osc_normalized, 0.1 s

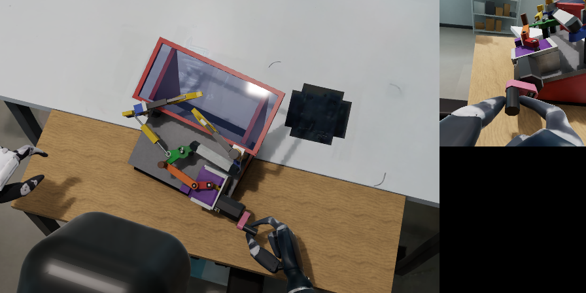R 355 -89 84, 20 94 -26, 98 -17 13, 14, tips 1 93 167, 1 131 180, -12 97 120, -32 101 120, -51 103 119. L 310 324 214, 53 -50 -69, 82 8 57, 36, tips -13 106 157, -14 164 162, 5 116 106, 20 117 104, 41 119 105. Camera -16 -147 1315, 39 13 -91, 31 -95 0

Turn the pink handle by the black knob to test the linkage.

[0.000, -0.001, -0.014, 0.000, 0.000, 0.000, 1.00, 0.000, 0.000, 0.000, 0.000, 0.000, 0.000, 0.000, 0.000, 0.000, 0.000, 0.000, 0.000, 0.000, 0.000, 0.000, 0.000, 0.000, 0.000, 0.000, 0.000, 0.000, 0.12, 0.000, 0.000, 0.000, 0.000, 0.000, 0.000, 0.000, 0.000, 0.000, 0.000, 0.000, 0.000, 0.000, 0.000, 0.000]
